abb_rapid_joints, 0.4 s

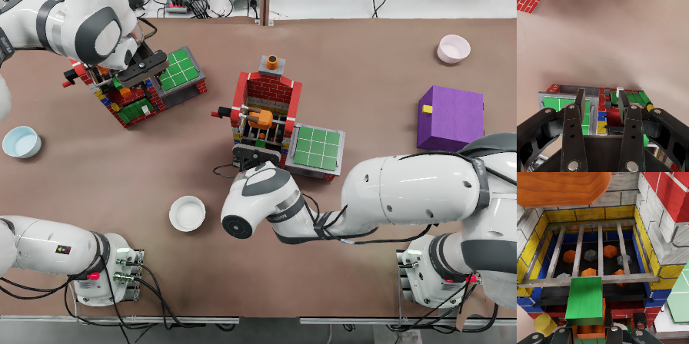R joints 80 23 -2 -112 -58 119 127, 293 29 182, 75 -15 -65, -20 -98 -1, 29. L joints -10 -13 -13 -127 -3 114 124, 444 337 321, 0 0 -100, -56 83 0, 41. Camera -68 31 1063, 32 0 -95, 1 -100 0
T_ROB_R: MoveAbsJ [79.7,22.5,-2.2,-112.5,-58.5,118.9,127.4], vmax, fine, tool0;
T_ROB_R: g_MoveTo 28.8;
T_ROB_L: MoveAbsJ [-10.4,-13.0,-13.1,-127.2,-2.5,114.3,124.1], vmax, fine, tool0;
T_ROB_L: g_MoveTo 40.6;

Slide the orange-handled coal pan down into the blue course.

T_ROB_R: MoveAbsJ [79.6,23.3,-2.0,-111.5,-57.9,118.2,127.0], vmax, fine, tool0;
T_ROB_R: g_MoveTo 58.1;
T_ROB_L: g_MoveTo 40.8;
